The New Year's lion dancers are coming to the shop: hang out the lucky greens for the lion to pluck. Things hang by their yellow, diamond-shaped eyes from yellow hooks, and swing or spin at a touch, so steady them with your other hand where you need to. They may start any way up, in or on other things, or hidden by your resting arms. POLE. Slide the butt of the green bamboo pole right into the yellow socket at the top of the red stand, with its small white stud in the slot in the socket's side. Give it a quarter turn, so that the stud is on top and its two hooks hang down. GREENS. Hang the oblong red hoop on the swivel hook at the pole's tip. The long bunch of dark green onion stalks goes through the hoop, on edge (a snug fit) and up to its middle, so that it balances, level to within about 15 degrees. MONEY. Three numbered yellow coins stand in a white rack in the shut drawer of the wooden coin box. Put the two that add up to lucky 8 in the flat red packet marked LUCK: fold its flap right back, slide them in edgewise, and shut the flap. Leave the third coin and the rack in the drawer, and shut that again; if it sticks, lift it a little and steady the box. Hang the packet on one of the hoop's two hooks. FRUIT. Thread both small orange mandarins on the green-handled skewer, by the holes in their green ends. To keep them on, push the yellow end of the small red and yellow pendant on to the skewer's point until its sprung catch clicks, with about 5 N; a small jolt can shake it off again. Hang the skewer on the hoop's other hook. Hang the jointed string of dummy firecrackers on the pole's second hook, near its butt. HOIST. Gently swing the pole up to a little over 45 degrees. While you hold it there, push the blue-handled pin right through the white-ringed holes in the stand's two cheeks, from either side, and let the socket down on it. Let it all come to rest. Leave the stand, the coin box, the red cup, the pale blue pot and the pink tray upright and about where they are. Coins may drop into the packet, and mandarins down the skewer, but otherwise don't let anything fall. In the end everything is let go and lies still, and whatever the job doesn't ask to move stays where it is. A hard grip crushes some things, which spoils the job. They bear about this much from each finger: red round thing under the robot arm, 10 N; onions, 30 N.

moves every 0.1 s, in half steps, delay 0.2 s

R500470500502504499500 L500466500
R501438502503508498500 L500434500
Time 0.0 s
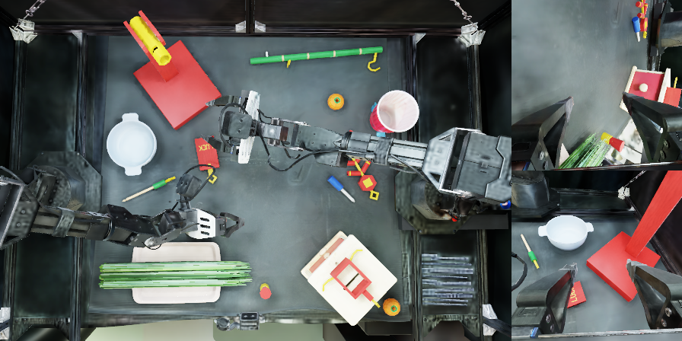C586 R474711295410538520515484598062 L492735239576563511564423495063

R515414509499510498500 L494426499503508498500
R527402516494510499500 L491436494507516496500
R530416521493508497500 L488454496507518496500
R540432533492508495500 L483474499511520498500
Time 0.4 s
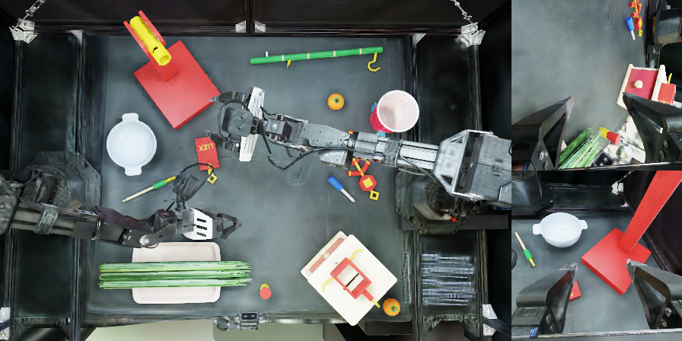C586 R478704297414544525519483597062 L490726239576564509565425488063

R548446541491508494500 L479486501513522499500
R537456531492504498500 L486492504509516499500
R541462531489504498500 L486492504511516498500
R550460534485504498500 L483490504513520499500
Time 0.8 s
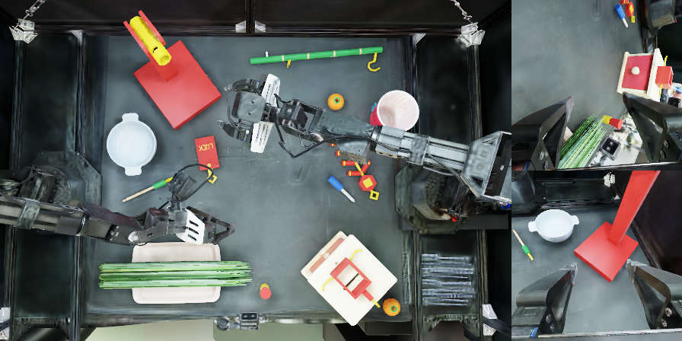C586 R486698303418550526521484597062 L486724237577564503562426475063

R562460541483502496500 L478490502516524499500
R569462544483502496500 L476490503516526499500
R569466541484504494500 L476490503516526499500
R567468538486506493500 L477490501516526499500
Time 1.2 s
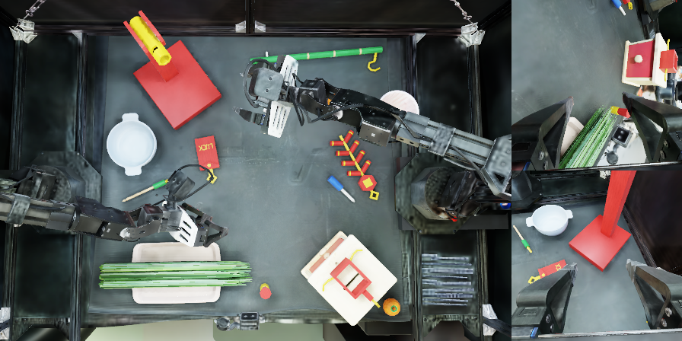C586 R496693309420555522522492597062 L482724237577564498558429461063

R567468538489508490500 L477488501516526499500
R566466541489508490500 L477488501516526499500
R565462542491508489500 L476488503516526499500
R564458544492508491500 L476488503516526499500
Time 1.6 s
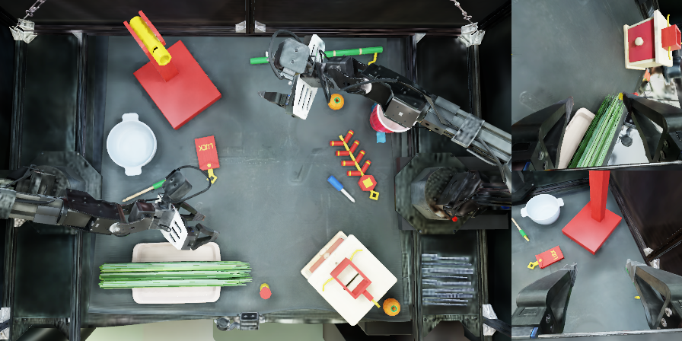C586 R509691316425563520525499597062 L477722236576565491550433445063

R563456547492508491500 L478488502516526499500
R563456547489508490500 L477488501516526499500
R563460547489508490500 L475488502516524499500
R563460547491510489500 L477484501516524499500
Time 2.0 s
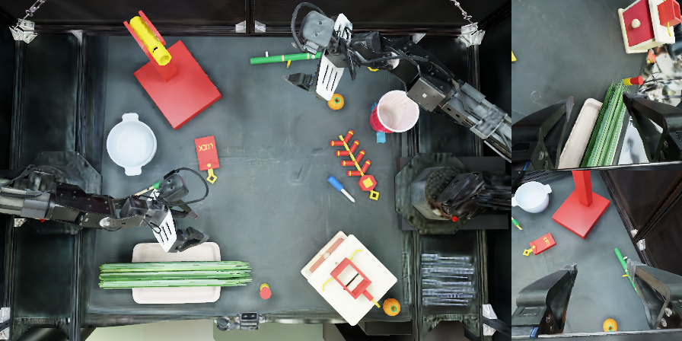C586 R521687324432571518530504595062 L473721235574566484540439431063

R565460549491510489500 L478484502519526500500
R563460550491510489500 L478486502519526500500
R561466554489510486500 L478484502517524501500
R559472555486510485500 L477484501516524499500
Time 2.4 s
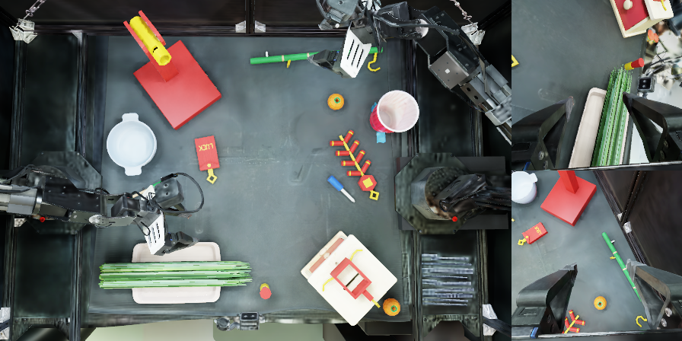C586 R533682331439577517535507593062 L468719235570568479527447420063

R558474558485510484500 L477484501516524499500
R554476563484512482500 L474480500519528500500
R552478566484514479500 L469478501520532501500
R535484547489510486500 L481480500514524500500
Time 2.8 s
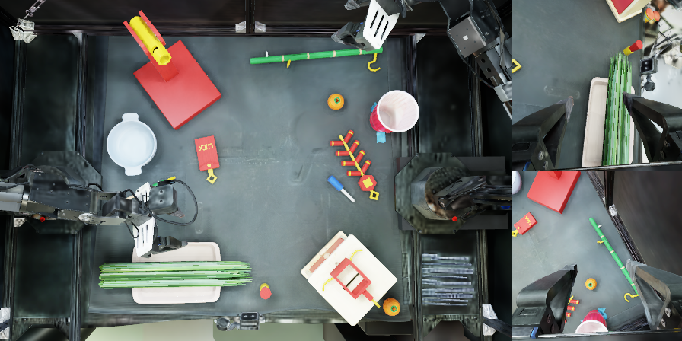C586 R544679341449585512542512590062 L463717234566571475513456411063

R515488524497504495500 L484474501515524498500
R501488509 L479466497518530498500
R496488505 L473460496522536498500
R496490505 L473458496522538498500
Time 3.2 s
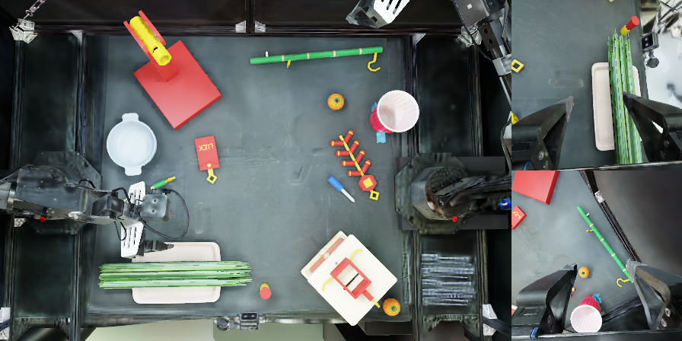C586 R549678346455589510547514587062 L456714233559575470494468406063

R496490505 L473456496522538498500
R496490505 L472456494522538498500
R497494502 L472454494522538498500
L471452492522538498500
